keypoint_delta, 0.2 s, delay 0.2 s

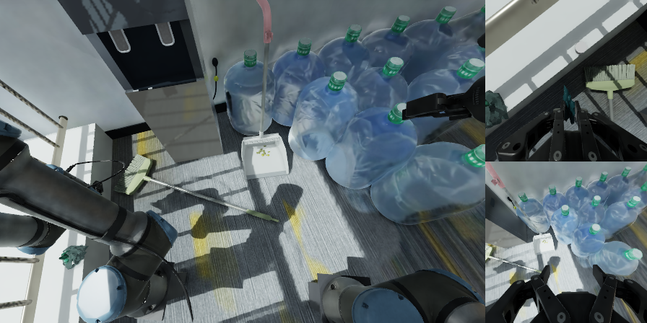R 364 339 281, 3 87 49, 100 0 -5, 88. L -680 840 273, -19 98 8, 38 0 93, 24. Camera 1065, -4 88 47, 100 5 0

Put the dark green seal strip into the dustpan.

L627506542494499485507499531
